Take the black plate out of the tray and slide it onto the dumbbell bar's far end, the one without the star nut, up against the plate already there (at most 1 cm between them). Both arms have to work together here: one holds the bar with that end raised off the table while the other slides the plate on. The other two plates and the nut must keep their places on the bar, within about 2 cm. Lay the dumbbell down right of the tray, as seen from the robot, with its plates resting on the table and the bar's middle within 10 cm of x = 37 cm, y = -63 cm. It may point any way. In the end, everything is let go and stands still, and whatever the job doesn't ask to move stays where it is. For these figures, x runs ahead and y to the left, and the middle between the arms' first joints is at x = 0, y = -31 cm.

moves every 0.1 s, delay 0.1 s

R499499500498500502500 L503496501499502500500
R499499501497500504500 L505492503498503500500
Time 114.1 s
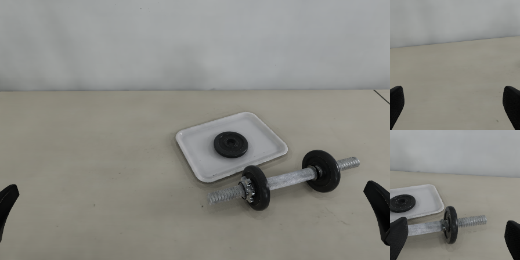C541 R570566295497523597600500503100 L422567297499523597599511499100

R498497502493501508500 L512482508495507501500
R496495503489502512500 L518473513493510501500
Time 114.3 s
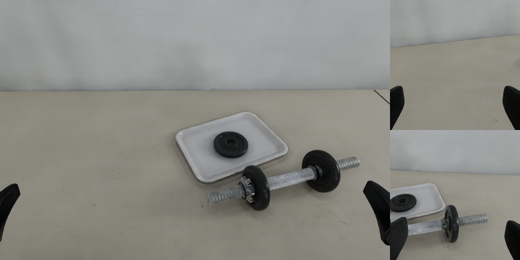C541 R569566295496526596600504503100 L423566297501526596599511496100

R495494504487502513500 L523469520492512502500
R495495504487503514500 L525469524492513502500
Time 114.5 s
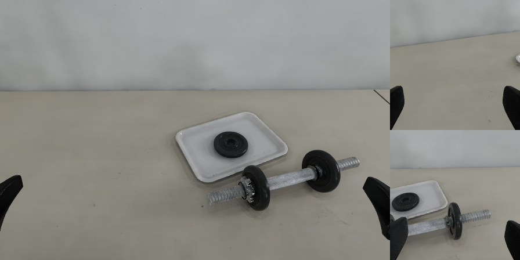C541 R569566296496531595600509502100 L426562299506530595599511490100

R496496504489503512500 L522475522493511502500
R496497505489503511500 L523478524494511501500
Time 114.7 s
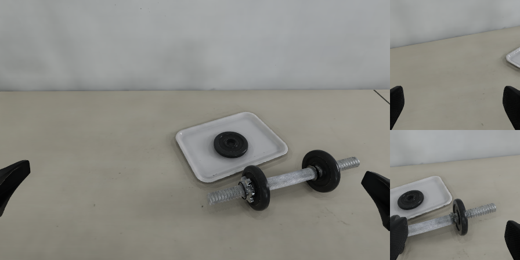C541 R568565296494537593599516500100 L429557303512535593598513483100

R496497505489504511500 L526481527493511500500
R497497505489504511500 L525483526494511500500
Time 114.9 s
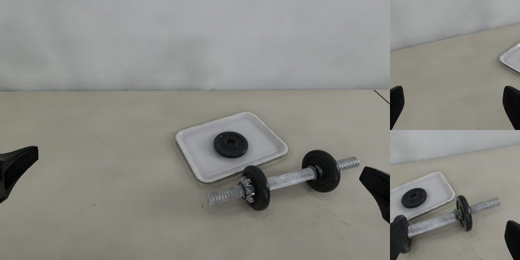C541 R567564297493544590597524496100 L434553308517540590596513476100

R497497506489505511500 L527485528494511500500
R496497507488506511500 L529489529494511500500
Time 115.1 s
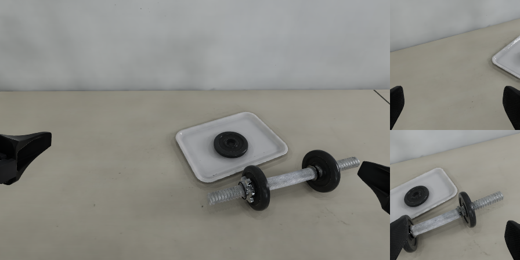C541 R566564298492547588596528494100 L437551311521542588595513471100

R496497507489505510500 L528492527494510500500
R495498507489506510500 L530495527494510500500
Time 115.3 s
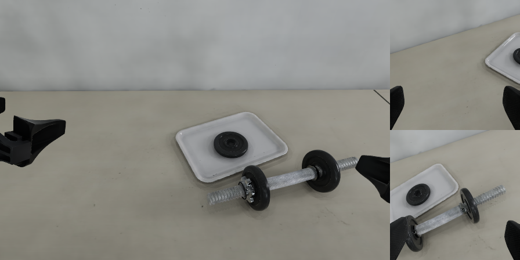C541 R566563299491553585593534489100 L441550316526545585593513465100

R495499508488506509500 L532497528494510501500
R497499508489506508500 L530498526495509501500
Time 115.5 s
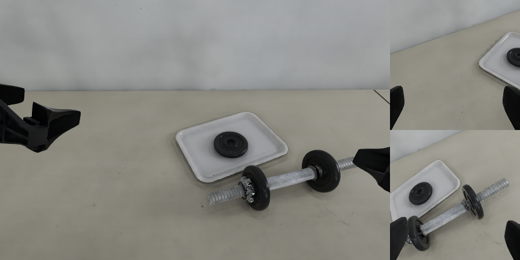C541 R565563300490557581591539484100 L446549321530548582591512460100

R497500509488507507500 L531501526495509500500
R496501509488507507500 L533504527494509500500
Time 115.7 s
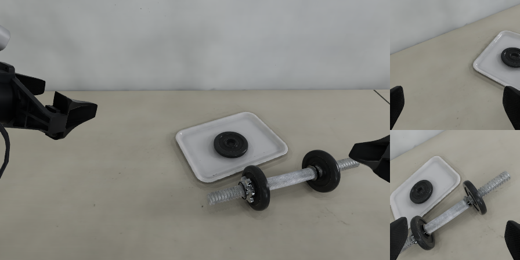C541 R564563301490562578588543478100 L451549325534551579588512455100

R496501509489507507500 L532504525495509500500
R497501509488507506500 L533508524495508500500
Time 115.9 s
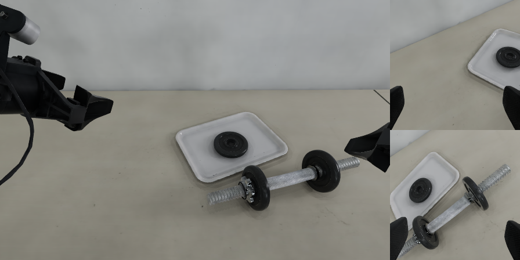C541 R563563303490568573583546469100 L457551331538555574585511449100

R496502510488507506500 L535508524495508500500
R495502509488507506500 L533509522496508500500
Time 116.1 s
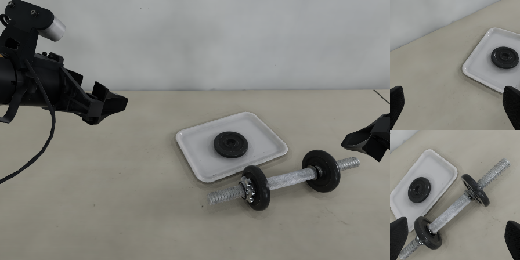C541 R563563305490571570581546465100 L461552334540557572583510446100

R495503510488507506500 L533511521496508500500
R495504510487508506500 L535514520496508501500
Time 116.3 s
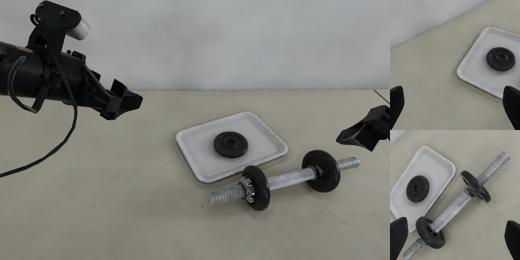C541 R562564306490575566578547458100 L466554338542559569581509442100

R494504510488507506500 L534513518496508500500
R493505510488509506500 L534516517496507500500
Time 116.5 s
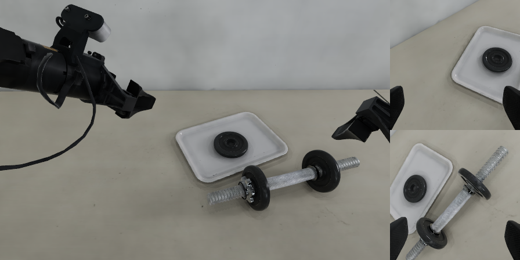C541 R562564308491579561575546452100 L471557341545561566578509438100

R493506510488509506500 L535518517496508500500
R494506510488509505500 L534517515496507500500
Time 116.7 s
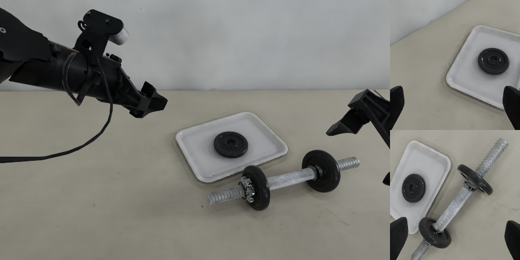C541 R560565310490583555569545443100 L477561345547563562575508435100

R494507510488509504500 L534519514496507500500
R493508510487510504500 L535521512496507500500
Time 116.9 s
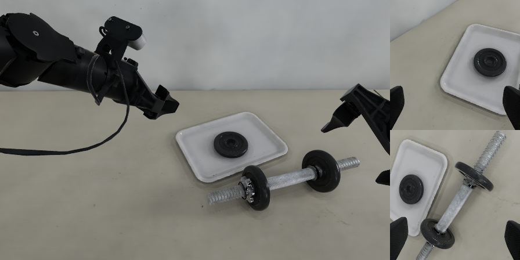C541 R559566312491586550565543437100 L482564348549564559573507432100

R493508509488509504500 L533520511496507500500
R493510509488510503500 L534522509497507500500
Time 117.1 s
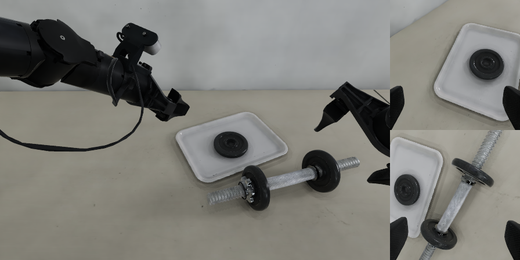C541 R558568314491589545561540432100 L486567349550566556571506430100

R493510510488510503500 L535524509497507500500
R493510509488510503500 L532522507497506499500
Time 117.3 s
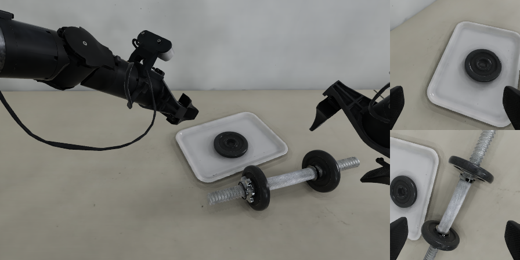C541 R557570315492592539557537426100 L491571351552567553568506427100

R493511509487510502500 L532524507497506499500
R492512508487510502500 L533525506497506500500
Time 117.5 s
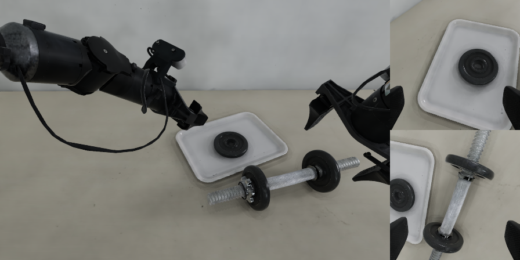C541 R556571317493594534552533421100 L496576352553568550565504424100

R492512507488510501500 L531524505497506500500
R492514507488511501500 L531526502497506500500
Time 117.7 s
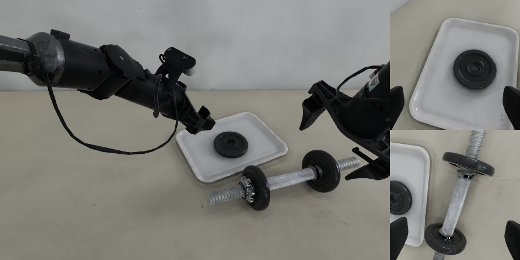C541 R554574319494596527546526415100 L502582354555570547562504422100

R492514507488511500500 L531526501497506499500
R494514506488510500500 L530525500497506499500
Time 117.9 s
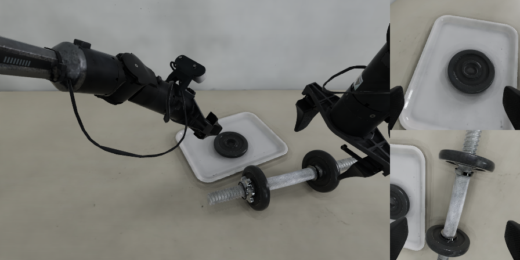C541 R553576321495598521540521411100 L506587355556570544560503420100

R496509503491507500500 L522516499498504499500
R497508502493506499500 L518513498498503499500
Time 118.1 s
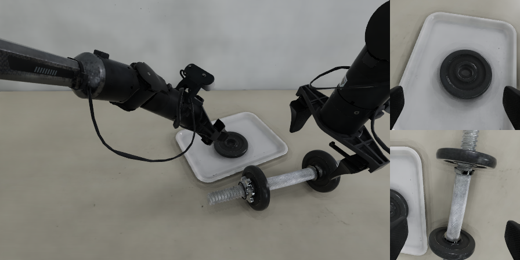C541 R552578322495598518536518409100 L509590355556571542558502419100

R496508502493506499500 L516511498498503499500
R496508502494506499500 L516511498498503499500
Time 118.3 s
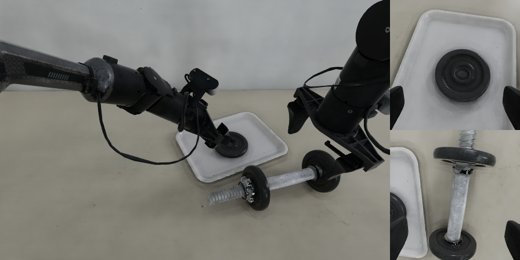C541 R551579323496599514533515407100 L511593355557571541557502418100

R498507501494504499500 L515510497498503499500
R499506500495503499500 L514508497499503499500
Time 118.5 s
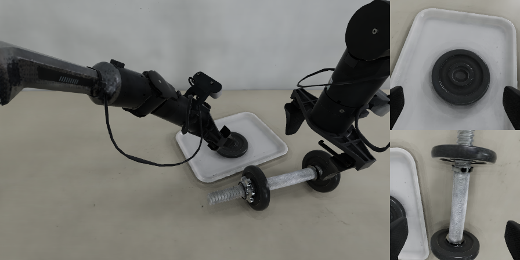C541 R551581323497599512530512405100 L513595355557572540556501417100

R499505500496503499500 L512506497499503499500
R498504500496503499500 L511505497
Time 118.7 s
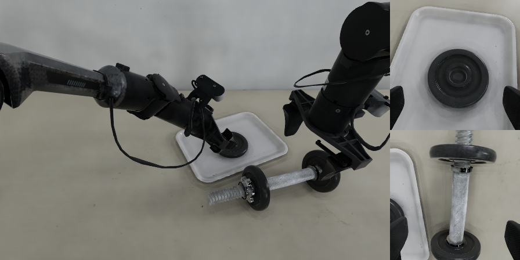C541 R551581324497599510529511405100 L514596355557572539555501417100

R498504500496503499500 L511505497
R499504500496502499500 L511505497498502499500
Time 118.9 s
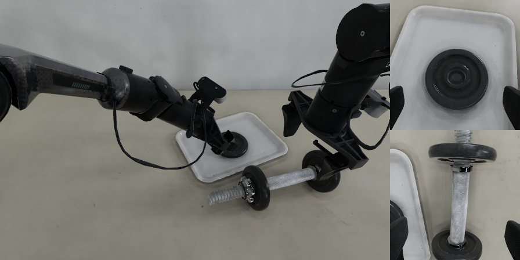C541 R550582324497600509527510404100 L514598355558572538554501416100

R500504499496502499500 L510504497
R500502498497501499500 L508501497
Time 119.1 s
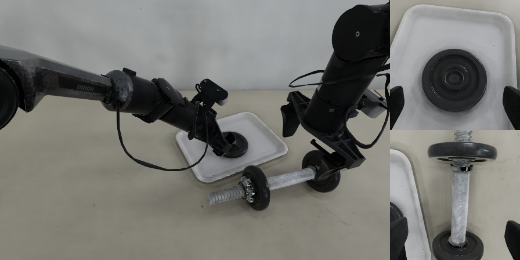C541 R550582324498600508526508404100 L515599355558572538554501416100

R500501498 L506500497
R500501498 L506499497
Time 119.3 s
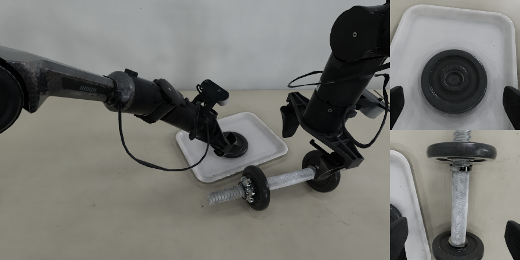C541 R550583324498600507525507404100 L516599355558572538554501416100

R500501498 L505499497
L505499497
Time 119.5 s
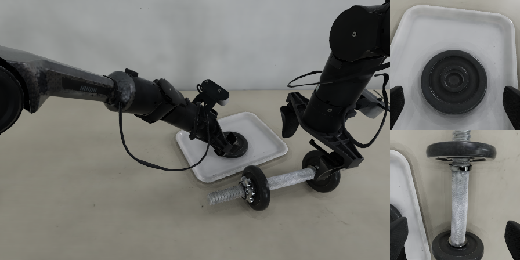C541 R550583324498600507525507403100 L516599355558572538554501416100

L504500497
L503500498
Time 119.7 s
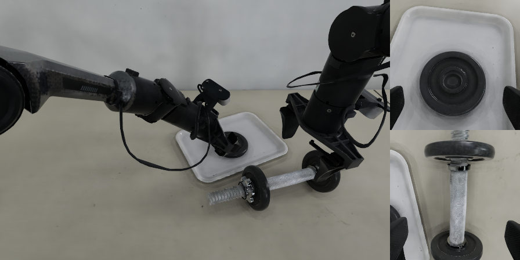C541 R550583324498600506525506403100 L517599355558572537554501416100

hold
hold
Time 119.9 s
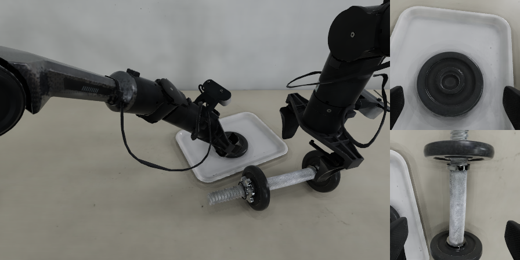C541 R550583324498600506525506403100 L517599354559572537553500415100

hold
hold
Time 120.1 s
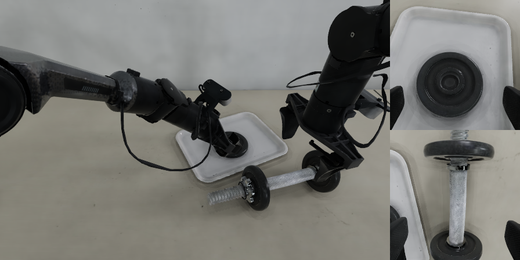C541 R550583324498600506525506403100 L517599354559572537553500415100

R499505500499500500460
R498510500498500500460 L500501501
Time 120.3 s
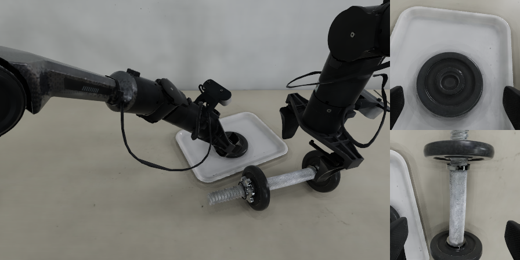C541 R550583324498600505525506403093 L517599354559572537553500415100

R495522501497499499470 L501502501
R493532501496499499489 L501503502
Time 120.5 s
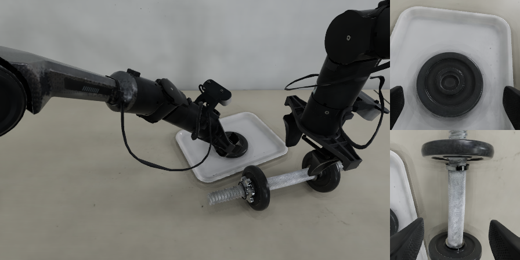C541 R550585324499600503525503403063 L517599354559572537553500415100

R493539501496499499500 L502503503500499500500
R494540501497500499500 L503504503
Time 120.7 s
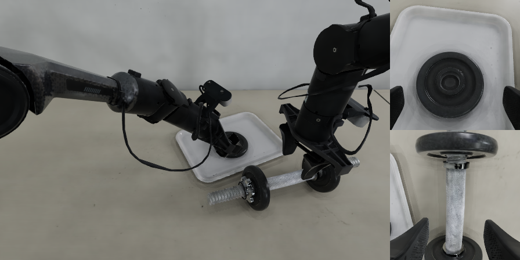C541 R548590323500600500526500404056 L518600355559572537553500415100

R496537501 L504505503500498500500
R498533501 L504506504
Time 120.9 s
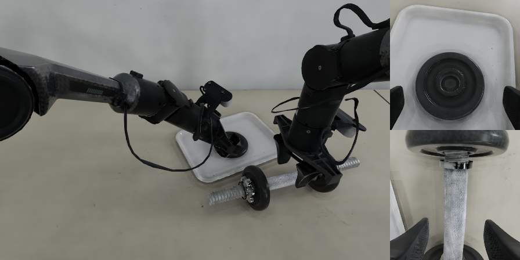C541 R548597323501600498526498404056 L518600355559572536553499416100

R500525501 L504507505
R500518501 L504507507501497500500
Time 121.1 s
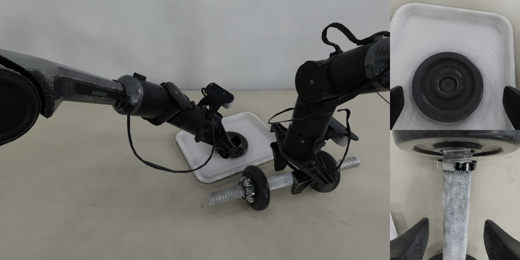C541 R547602323501600497526497404056 L519602355558573536554499416100

R500510500501500501460 L504507508502497500500
R500505500501500501460 L505506509502497500500
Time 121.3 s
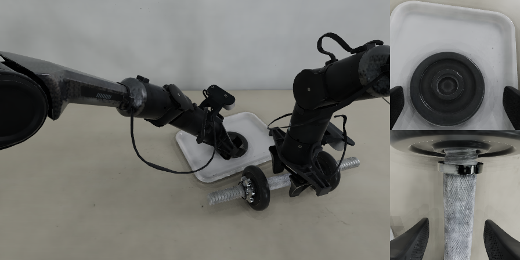C541 R547604324501600498526498403049 L520603355558573536554498416100

R500503499501500500460 L504506509502497500500
R500502500501500500477 L504506508502497500500
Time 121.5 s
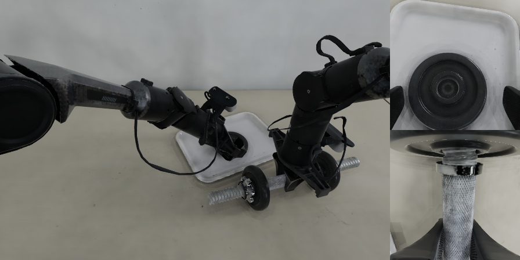C541 R547605324501600498526498403024 L521605356558573537555499416100

R500502499500500500478 L503506507
R500502499500500500478 L503506507
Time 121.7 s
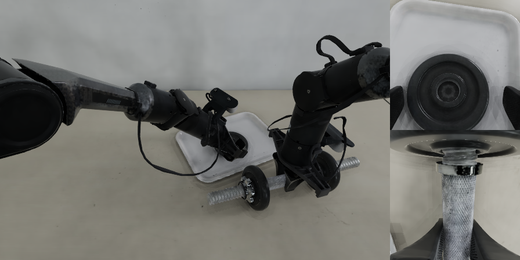C541 R547605324501600498526498403024 L522606357557573537556499417100

R500502499 L503506507
R500502499 L503505507
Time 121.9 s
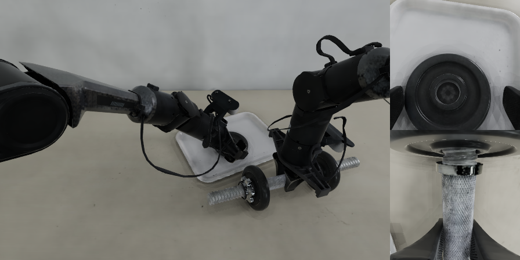C541 R547605324501600498526498403024 L522608357557573537556499417100

R500494501502497501490 L502505507
R499487503503494501490 L502505505
